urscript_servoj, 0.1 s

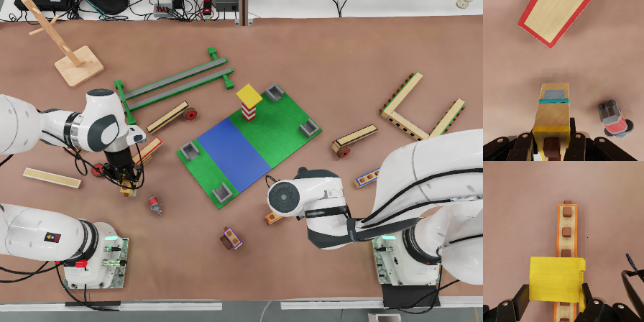R joints 61 4 15 -147 -23 140 155, 130 -144 69, 17 -22 -96, -85 -53 -3, 66. L joints -10 -7 -13 -163 -12 127 -8, 191 417 69, -50 3 -87, -7 -100 0, 32. Camera -87 15 1036, 35 1 -94, -1 -100 -1
servoj([1.0668, 0.0662, 0.2682, -2.5713, -0.3979, 2.4464, 2.7065]) # right
rq_move(64) # right
servoj([-0.1829, -0.1191, -0.2183, -2.8477, -0.2019, 2.2150, -0.1459]) # left
rq_move(162) # left

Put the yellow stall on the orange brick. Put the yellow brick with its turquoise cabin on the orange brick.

servoj([1.0625, 0.0685, 0.2673, -2.5703, -0.3893, 2.4505, 2.6933]) # right
rq_move(178) # right
rq_move(254) # left
